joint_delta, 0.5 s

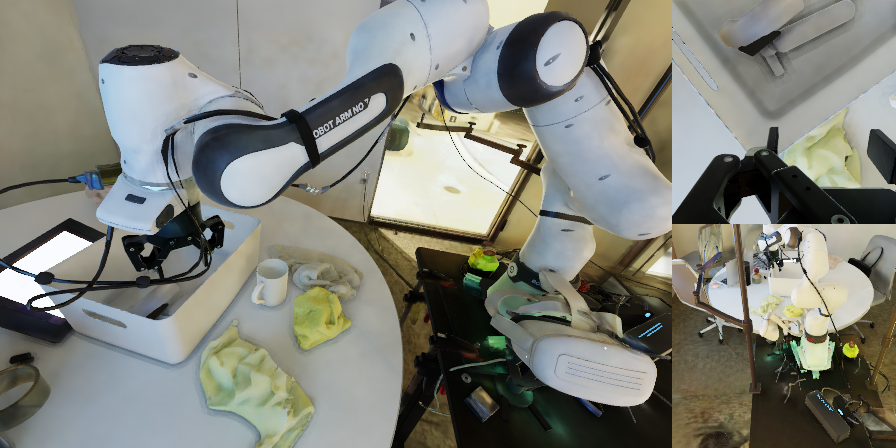R joints 5 47 21 -73 -29 121 -105, 736 213 230, 13 -14 -98, -68 -74 1, 69. Camera 454 548 594, 5 -85 -53, -98 -15 14

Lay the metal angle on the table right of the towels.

R517332482237489552758499
